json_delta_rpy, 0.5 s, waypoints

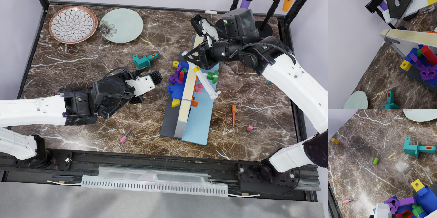R 293 -88 287, 24 76 -60, 73 -55 -40, 14. L 236 38 266, 80 -54 -28, -57 -52 -64, 28. Camera -156 -26 926, 39 1 -92, 6 -100 2

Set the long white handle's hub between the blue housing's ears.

{"right": {"position": {"x": 1.2, "y": 0.1, "z": -2.2}, "rotation": {"roll": -0.3, "pitch": 0.4, "yaw": -0.5}, "grip": 0.00}, "left": {"position": {"x": -21.6, "y": -68.2, "z": 8.8}, "rotation": {"roll": 33.1, "pitch": -10.2, "yaw": -22.5}, "grip": 0.29}}
